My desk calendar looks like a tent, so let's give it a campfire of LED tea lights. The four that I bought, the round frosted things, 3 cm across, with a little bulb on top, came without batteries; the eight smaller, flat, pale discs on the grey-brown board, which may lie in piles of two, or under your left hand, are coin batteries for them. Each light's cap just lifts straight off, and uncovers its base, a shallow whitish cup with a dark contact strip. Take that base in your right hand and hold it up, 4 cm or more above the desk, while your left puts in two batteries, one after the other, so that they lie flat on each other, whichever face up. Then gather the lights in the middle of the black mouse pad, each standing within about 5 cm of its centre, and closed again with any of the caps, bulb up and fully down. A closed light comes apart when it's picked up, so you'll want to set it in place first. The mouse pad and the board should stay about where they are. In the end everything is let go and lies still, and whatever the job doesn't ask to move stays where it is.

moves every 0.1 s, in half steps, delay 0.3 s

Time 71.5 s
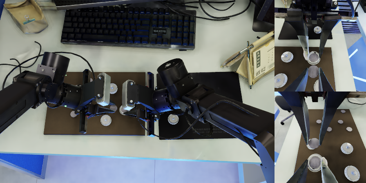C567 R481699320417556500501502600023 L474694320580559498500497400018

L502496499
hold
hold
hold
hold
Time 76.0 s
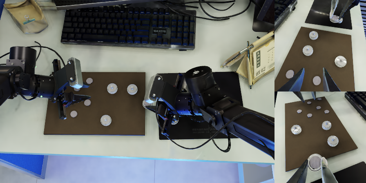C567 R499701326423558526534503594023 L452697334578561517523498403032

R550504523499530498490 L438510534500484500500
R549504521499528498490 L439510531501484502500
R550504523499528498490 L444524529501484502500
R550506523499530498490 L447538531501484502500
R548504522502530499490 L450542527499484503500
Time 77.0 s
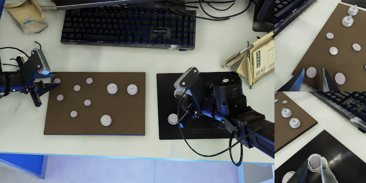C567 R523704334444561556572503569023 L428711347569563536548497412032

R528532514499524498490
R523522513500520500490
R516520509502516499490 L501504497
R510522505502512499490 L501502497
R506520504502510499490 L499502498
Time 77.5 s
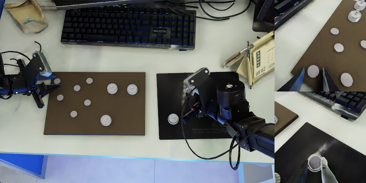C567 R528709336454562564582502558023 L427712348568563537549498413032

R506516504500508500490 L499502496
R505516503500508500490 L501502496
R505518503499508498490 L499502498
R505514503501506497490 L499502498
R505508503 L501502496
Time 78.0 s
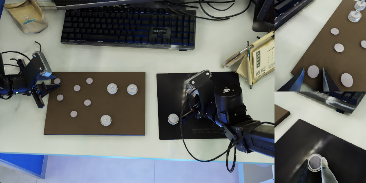C567 R530713337458562567586502552023 L427712348568563538549499413032

R503504503 L501502497
R503504501 L499502498
R503504501
R504504501
R504504501
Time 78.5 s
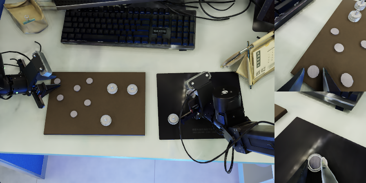C567 R530715337460562567586501550023 L427712348568563538549499413032

R502504499
R504504499
R504502499
R502502499
R502504499
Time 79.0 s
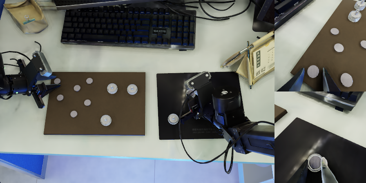C567 R530715337460561568587501550023 L427712348568563538549499413032

R502502499
hold
R502502499498502501518
R502502499498502501518
R502502499498500501512
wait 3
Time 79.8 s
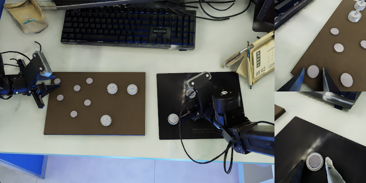C567 R530715337461562568587501549039 L427712348568563538549499413032

hold
R500486500
R500472500
R496454501
R492446503503496501500
R465456503502488499500
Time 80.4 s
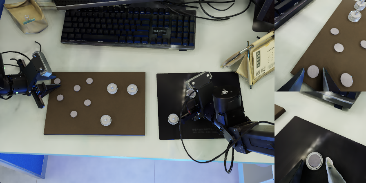C567 R531714337461563567587502549039 L427712348568563538549499413032

R436468503502480499500
R434476499503480501500
R433486502501480502505
R425492502500478500505
R427494502501478502500
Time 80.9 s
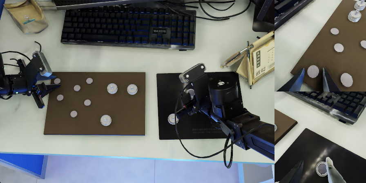C567 R524705338457562565584501554039 L427712348568563538549499413032

R427494502501478502500
R423496503501478502500
R424494500503478501500
R432496500503480501500
R437494500503480501500
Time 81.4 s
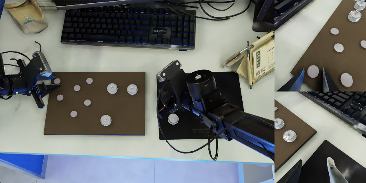C567 R508704339448563557575502566044 L427712348568563538549499413032

R443494500501482504500
R453494499501486504500
R464494500501488502500
R468494498501490502500
R472494499503490501500
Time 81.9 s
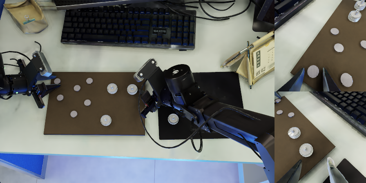C567 R493705340440563550565502576044 L427712348568563538549499413032

R473496496503492501500
R476494498501492504500
R477494499501492504500
R477494499501492504500
R478494497503492501500
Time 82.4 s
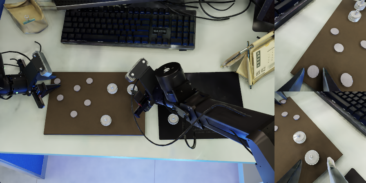C567 R489705340438563547562502579044 L427712348568563538549499413032

R484494497503494501500
R489492498
R491492499
R491492499
R491492499
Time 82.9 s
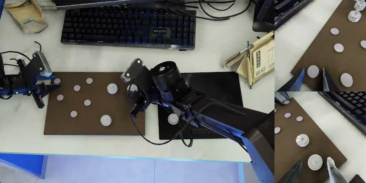C567 R486705340437563545560502580044 L427712348568563538549499413032

R491492499
R494494500
R496494499
R498496501
R498496501
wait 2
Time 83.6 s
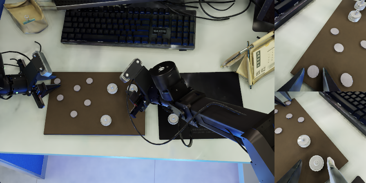C567 R485705340436563545559502581044 L427712348568563538549499413032

hold
R501514502
R501530502
R500538500
R503536501
R503524501
R503518501
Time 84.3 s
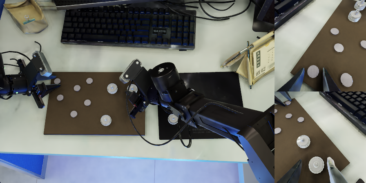C567 R485708340436562545558502581044 L427712348568563538549499413032

R503512501500500500476
R503508501500500500476
R504506501498500501486
R504506499498500501492
R504506499498500501492
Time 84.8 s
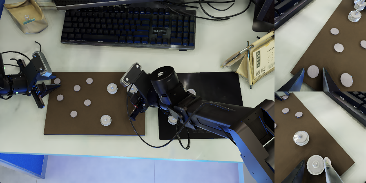C567 R485711340435561545558501581029 L427712348568563538549499413032

R504506499499502498492
R502500499
R502496499
R504484499
R504472499
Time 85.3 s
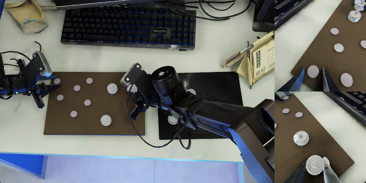C567 R485711340435561545558502582029 L427712348568563538549499413032

R525474498497506497490
R549484496494514494490
R571498493488520489490
R580500492485522488490
R581498490485522488490
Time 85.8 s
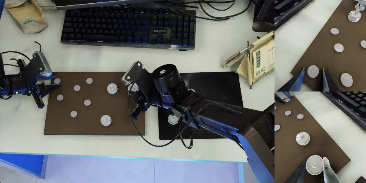C567 R487708339437563545559502581029 L427712348568563538549499413032

R552500493491516492490
R552502493491516492490
R566500490488518489490
R582498491487524487490
R554500492492516490490
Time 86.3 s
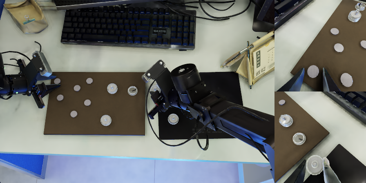C567 R504708337448572547570504571029 L427712348568563538549499413032

R551502489490514491490
R560500490490516491490
R564500491490518491490
R554502490491516492490
R533502493492510494490
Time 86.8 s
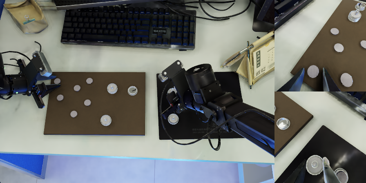C567 R517707335459578547578503562029 L427712348568563538549499413032

R528504495494508496490
R528504495494508496490
R526504495496508495490
R523506494496508495490
R521504495496508495490
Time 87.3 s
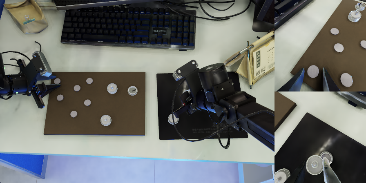C567 R527708334467582546584503554029 L427712348568563538549499413032

R522502497497508497490
R520504495497506497490
R518504496497506497490
R511502496497504497490
R508500497
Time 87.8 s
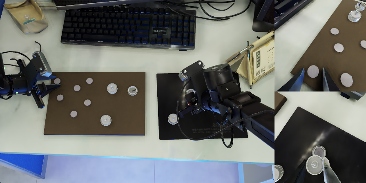C567 R531709334471584546586502551029 L427712348568563538549499413032

R506498498
R506498500
R506498500
R503498501
hold
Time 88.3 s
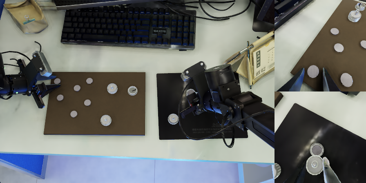C567 R532710333472585545587502550029 L427712348568563538549499413032

hold
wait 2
R489498516
R479498532
R477506533
R483516525
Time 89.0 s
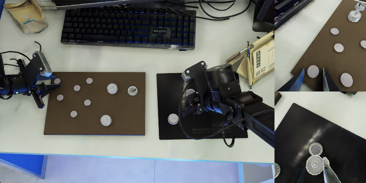C567 R532709334473585545587502549029 L427712348568563538549499413032

R492522513
R497522503
R500514500
R501510496
R503508495
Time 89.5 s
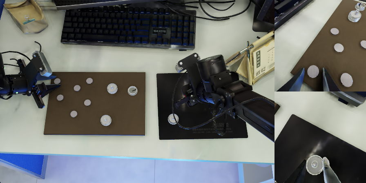C567 R528711340473585545587502549029 L427712348568563538549499413032

R504506494
R504502494508500504490
R504500492513500506490
R503500495515500508490
R501498497518500511490
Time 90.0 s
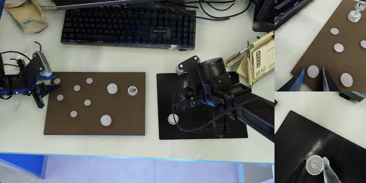C567 R529713339473585545587502549029 L427712348568563538549499413032

R499500498514500510490
R499502498508500506490
R497502499511498507490
R499502498513498508490
R499504498522498514490
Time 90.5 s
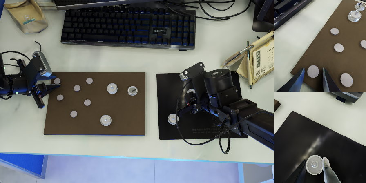C567 R530713337469578555588501548029 L427712348568563538549499413032

R499506498527498516490
R498502501519498513490
R496500501508500506490
hold
hold
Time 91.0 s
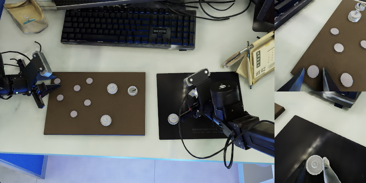C567 R530713337462565566587501549029 L427712348568563538549499413032

hold
hold
hold
hold
R500502500500500500514
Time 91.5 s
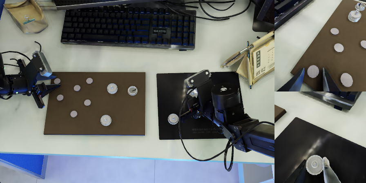C567 R530713337462565566587501549029 L427712348568563538549499413032

R500502500500500500514
R502500499500500500510
R500500500
hold
hold
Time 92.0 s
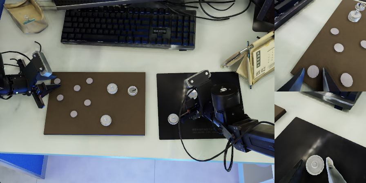C567 R530714337462565566587501549041 L427712348568563538549499413032

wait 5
R500486500
R500472500
R500460500
R501458497
R486476496497492499500
R470494498497484499500
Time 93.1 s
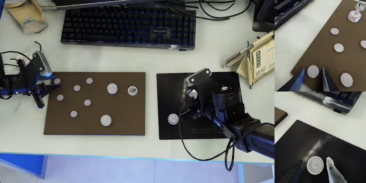C567 R530709337462564567587501549041 L427712348568563538549499413032

R446502497498472501500
R430502500500462500500
R420500502500458500500
R420502500500458500500
R421504497500458500500
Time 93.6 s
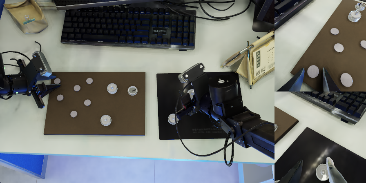C567 R521706338453563561580502560041 L427712348568563538549499413032

R421502497500456500500
R421502497501456502500
R427502495499460503500
R453502493498472501500
R462502494498476501500
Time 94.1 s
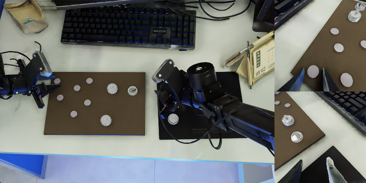C567 R502706340435562544556501583041 L427712348568563538549499413032

R461504496500476500500
R459506493500478500500
R468504492498480501500
R477502493498484501500
R484506495498488501500
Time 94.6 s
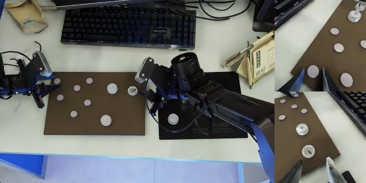C567 R492707341428562531540501592041 L427712348568563538549499413032

R485508492498488501500
R485510492498488501500
R485508492498488501500
R485508494498488501500
R487506494498490501500
